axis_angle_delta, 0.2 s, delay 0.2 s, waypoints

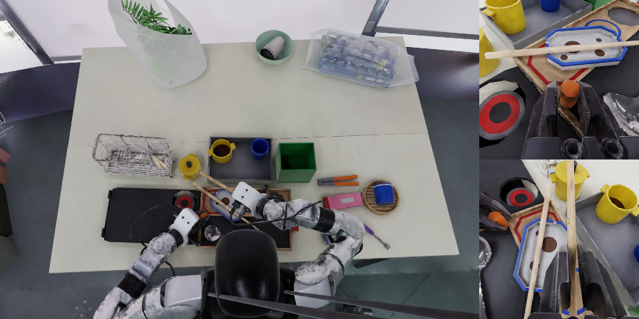R 264 14 107, 52 59 -62, 82 -55 17, 7. L 218 112 62, 62 -61 -50, -70 -71 0, 16. Camera -26 20 1103, 37 -1 -93, -3 -100 0

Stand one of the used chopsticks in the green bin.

right position: 2.2 -2.3 5.2; rotation: 0.14 -0.95 0.26 20.9; gripper: 0.0
left position: 0.0 0.0 0.1; rotation: -0.68 0.72 0.14 0.7; gripper: 1.1
